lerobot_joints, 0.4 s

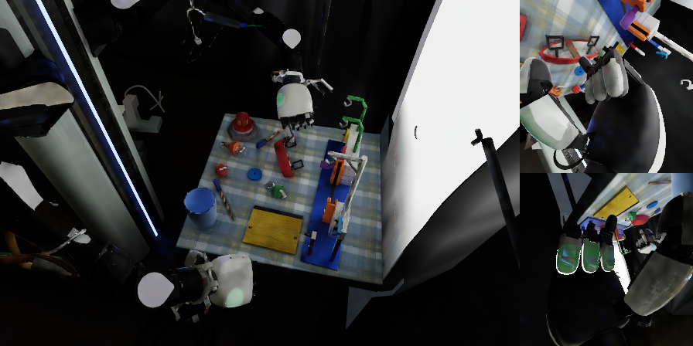R joints -56 -33 70 -55 38 38, 350 -300 113, -34 83 -45, -92 -18 36, 65, tips 47 123 71, 58 37 85, 27 85 -4, 45 78 -12, 57 81 -32. L joints 20 -59 77 104 -47 -11, 444 146 89, -34 -7 -94, 27 -96 -3, 49, tips 36 -110 75, 40 -38 82, 18 -76 6, 34 -76 -8, 48 -75 -21. Camera 505 -573 815, -13 59 -79, 98 21 0
{"right_j1.pos": -55.6, "right_j2.pos": -32.9, "right_j3.pos": 70.4, "right_j4.pos": -55.0, "right_j5.pos": 38.1, "right_j6.pos": 37.7, "right_grip.pos": 69, "right_thumb_x.pos": 47.1, "right_thumb_y.pos": 123.0, "right_thumb_z.pos": 70.8, "right_index_x.pos": 58.4, "right_index_y.pos": 36.9, "right_index_z.pos": 84.9, "right_middle_x.pos": 27.1, "right_middle_y.pos": 85.0, "right_middle_z.pos": -4.5, "right_ring_x.pos": 45.0, "right_ring_y.pos": 78.1, "right_ring_z.pos": -12.1, "right_little_x.pos": 56.7, "right_little_y.pos": 80.6, "right_little_z.pos": -31.7, "left_j1.pos": 20.0, "left_j2.pos": -59.0, "left_j3.pos": 76.9, "left_j4.pos": 103.9, "left_j5.pos": -47.0, "left_j6.pos": -11.1, "left_grip.pos": 52, "left_thumb_x.pos": 35.8, "left_thumb_y.pos": -110.1, "left_thumb_z.pos": 74.5, "left_index_x.pos": 39.7, "left_index_y.pos": -38.0, "left_index_z.pos": 82.4, "left_middle_x.pos": 18.4, "left_middle_y.pos": -76.1, "left_middle_z.pos": 5.5, "left_ring_x.pos": 33.7, "left_ring_y.pos": -75.6, "left_ring_z.pos": -7.9, "left_little_x.pos": 48.5, "left_little_y.pos": -75.3, "left_little_z.pos": -21.1}

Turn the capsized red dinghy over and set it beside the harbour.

{"right_j1.pos": -55.6, "right_j2.pos": -32.9, "right_j3.pos": 70.4, "right_j4.pos": -55.0, "right_j5.pos": 38.1, "right_j6.pos": 37.7, "right_grip.pos": 75, "right_thumb_x.pos": 47.3, "right_thumb_y.pos": 122.2, "right_thumb_z.pos": 70.8, "right_index_x.pos": 58.4, "right_index_y.pos": 37.1, "right_index_z.pos": 84.9, "right_middle_x.pos": 27.1, "right_middle_y.pos": 85.0, "right_middle_z.pos": -4.5, "right_ring_x.pos": 45.0, "right_ring_y.pos": 78.1, "right_ring_z.pos": -12.1, "right_little_x.pos": 56.8, "right_little_y.pos": 80.6, "right_little_z.pos": -31.7, "left_j1.pos": 22.7, "left_j2.pos": -62.9, "left_j3.pos": 84.0, "left_j4.pos": 96.8, "left_j5.pos": -48.7, "left_j6.pos": -17.0, "left_grip.pos": 48, "left_thumb_x.pos": 35.8, "left_thumb_y.pos": -110.3, "left_thumb_z.pos": 74.6, "left_index_x.pos": 39.7, "left_index_y.pos": -37.8, "left_index_z.pos": 82.4, "left_middle_x.pos": 18.4, "left_middle_y.pos": -76.1, "left_middle_z.pos": 5.5, "left_ring_x.pos": 33.7, "left_ring_y.pos": -75.6, "left_ring_z.pos": -7.9, "left_little_x.pos": 48.5, "left_little_y.pos": -75.3, "left_little_z.pos": -21.1}
